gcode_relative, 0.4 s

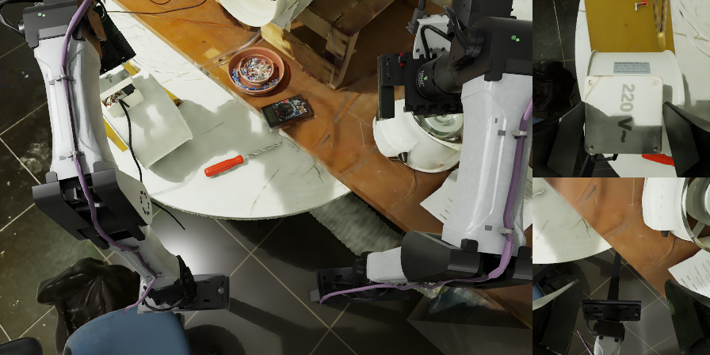R 279 -247 307, 46 2 -89, 3 -100 -1, 87. L 428 340 276, 53 42 -74, 62 -79 0, 79. Camera -44 24 798, 38 -2 -92, -5 -100 0

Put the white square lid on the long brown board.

T2 G91 G1 X15.6 Y-62.6 Z19.3 A1.6 B-2.4 C-2.0 S73.0
